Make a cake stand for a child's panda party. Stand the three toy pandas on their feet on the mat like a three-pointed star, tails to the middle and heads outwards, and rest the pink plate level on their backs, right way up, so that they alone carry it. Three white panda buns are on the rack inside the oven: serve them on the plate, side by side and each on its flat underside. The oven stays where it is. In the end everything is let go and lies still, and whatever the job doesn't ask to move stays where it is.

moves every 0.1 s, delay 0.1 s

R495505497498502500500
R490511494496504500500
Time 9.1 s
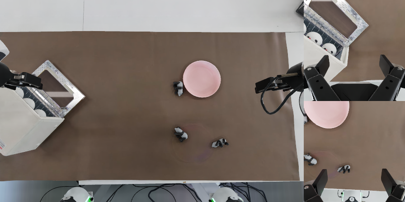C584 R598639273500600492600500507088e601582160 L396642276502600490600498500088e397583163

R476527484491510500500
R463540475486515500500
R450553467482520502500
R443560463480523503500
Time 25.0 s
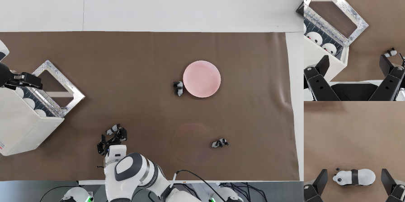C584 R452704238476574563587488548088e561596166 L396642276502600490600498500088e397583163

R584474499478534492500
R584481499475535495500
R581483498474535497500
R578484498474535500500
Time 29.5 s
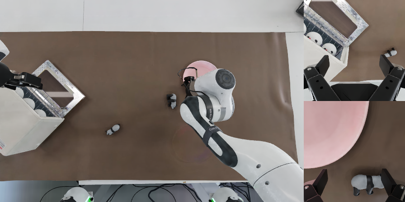C584 R540714281479598501501501400088e585593181 L396642276502600490600498500088e397583163

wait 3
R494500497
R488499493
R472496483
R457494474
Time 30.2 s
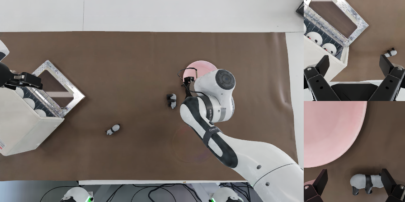C584 R538714280479598500502501400088e585593180 L396642276502600490600498500088e397583163

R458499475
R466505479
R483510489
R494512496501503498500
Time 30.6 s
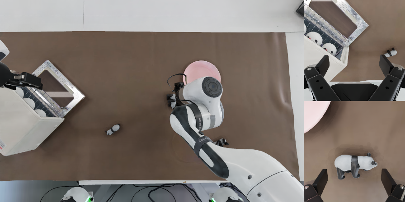C584 R527714272478598500503500400088e583592178 L396642276502600490600498500088e397583163

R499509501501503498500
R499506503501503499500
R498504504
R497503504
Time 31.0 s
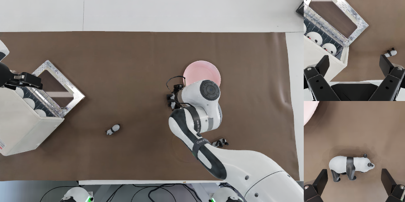C584 R527715272478598500502500400088e582592178 L396642276502600490600498500088e397583163

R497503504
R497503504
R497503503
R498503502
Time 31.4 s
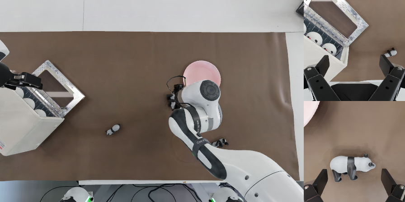C584 R527715272478598501500501400088e582592178 L396642276502600490600498500088e397583163

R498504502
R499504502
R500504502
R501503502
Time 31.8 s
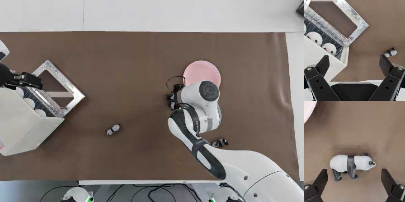C584 R526715272478598501499501400088e582592178 L396642276502600490600498500088e397583163

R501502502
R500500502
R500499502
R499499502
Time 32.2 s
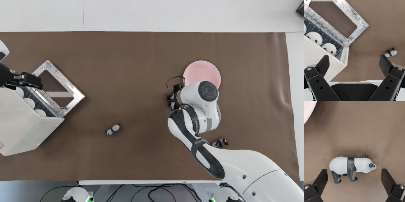C584 R527716272479598501500501400088e582592178 L396642276502600490600498500088e397583163

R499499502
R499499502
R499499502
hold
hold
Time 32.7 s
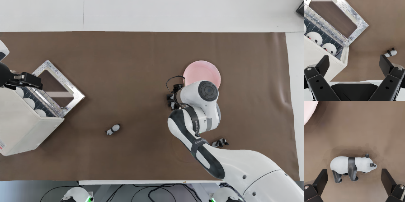C584 R527716272479598502500502400088e582592178 L396642276502600490600498500088e397583163

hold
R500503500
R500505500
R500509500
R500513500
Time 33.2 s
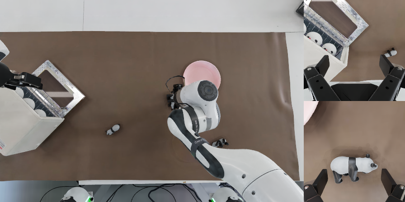C584 R527717272479598501500501400088e581593179 L396642276502600490600498500088e397583163

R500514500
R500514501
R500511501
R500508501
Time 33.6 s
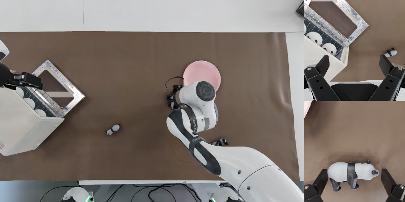C584 R527721272480598501499501400088e581594180 L396642276502600490600498500088e397583163

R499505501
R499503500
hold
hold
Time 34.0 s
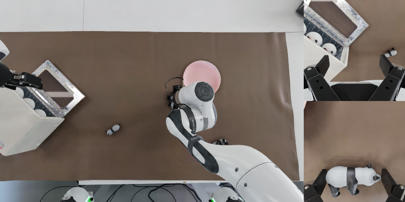C584 R527722272480598501499501400088e580595181 L396642276502600490600498500088e397583163

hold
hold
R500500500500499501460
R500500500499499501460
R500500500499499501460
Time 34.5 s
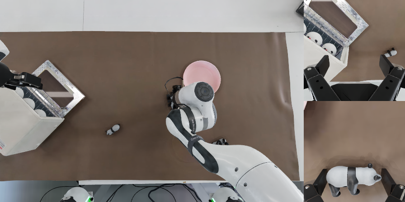C584 R526722273480598501500501400081e580595181 L396642276502600490600498500088e397583163

R500500499499499501460
R500500499499500501460
R500500499499500501460
hold
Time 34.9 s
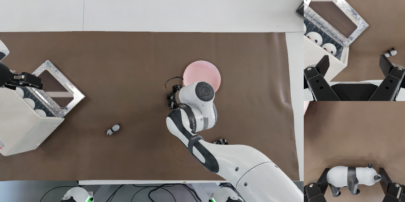C584 R527722273480598501500501400081e580595181 L396642276502600490600498500088e397583163

hold
hold
hold
hold
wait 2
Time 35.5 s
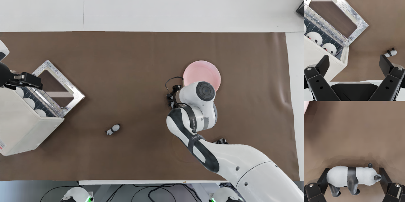C584 R527722273479598501500501400081e580595181 L396642276502600490600498500088e397583163

hold
R500493499
R500485500
R498463500500499499490
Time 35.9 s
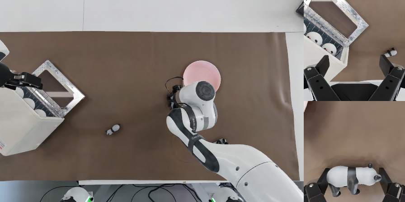C584 R527722272479598500500500400081e581594181 L396642276502600490600498500088e397583163

R498442501501499498490
R487429498504493488490
R479424495507488478490
R467434492510484470490
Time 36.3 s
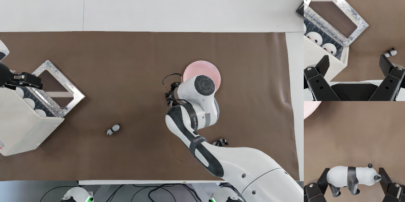C584 R523708273486599498508499400081e580593178 L396642276502600490600498500088e397583163

R458446493513482466490
R458460496516481465490
R459469501519480465490
R461478503521480467490
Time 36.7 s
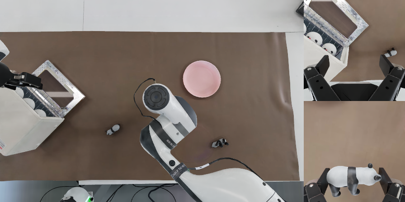C584 R509693266518598510531504405081e573593173 L396642276502600490600498500088e397583163

R462484503523480468490
R465489499526480469490
R467491494528480470490
R470495487530479473490
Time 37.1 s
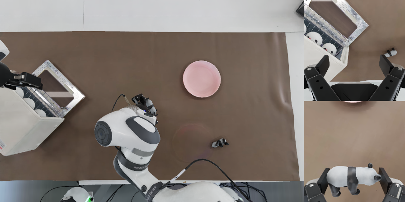C584 R499691262543583535554507416081e562597170 L396642276502600490600498500088e397583163

R472497481531479475490
R476503475533478477490
R480507470534477478490
R481511466535476481490
